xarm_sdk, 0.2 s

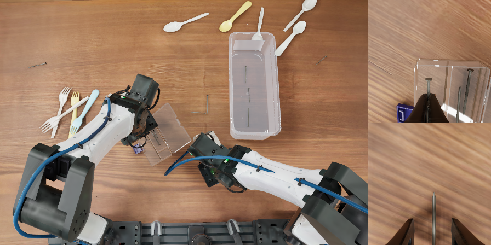R 178 -52 14, 17 8 -98, 45 -89 0, 32. L 283 166 45, 13 9 -99, 52 -86 -1, 1. Camera 33 31 901, 30 0 -95, -2 -100 -1
right.set_servo_cartesian([178.5, -52.4, 14.1, 180.0, -10.7, 27.0])
right.set_gripper_position(289)
left.set_servo_cartesian([283.0, 165.8, 45.1, -179.1, -9.2, 30.9])
left.set_gripper_position(10)

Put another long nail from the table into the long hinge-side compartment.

right.set_servo_cartesian([175.5, -54.6, 9.0, 180.0, -9.5, 27.2])
right.set_gripper_position(291)
left.set_servo_cartesian([282.6, 165.2, 41.0, -179.1, -9.0, 30.5])
left.set_gripper_position(0)
